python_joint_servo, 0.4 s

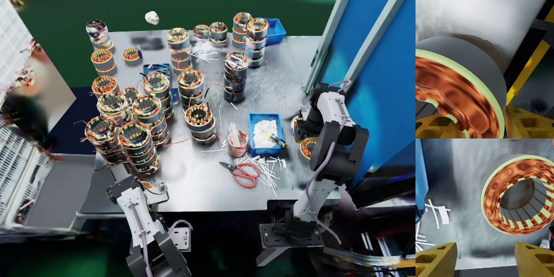R joints -17 105 87 -72 4 -15, 323 -338 129, -2 -7 -100, -3 -100 7, 46. L joints 31 47 26 -60 2 100, 113 294 58, 15 6 -99, -92 -35 -17, 29. Camera -183 48 898, 57 0 -82, -3 -100 -3
right.servo_j([-0.289, 1.831, 1.523, -1.262, 0.077, -0.255])
right.gripper.move(0.046)
left.servo_j([0.542, 0.814, 0.459, -1.053, 0.029, 1.748])
left.gripper.move(0.029)

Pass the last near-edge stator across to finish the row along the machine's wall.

right.servo_j([-0.191, 1.760, 1.633, -1.415, -0.006, 0.080])
right.gripper.move(0.045)
left.servo_j([-0.170, 0.640, 0.566, -1.125, -0.232, 1.079])
left.gripper.move(0.000)
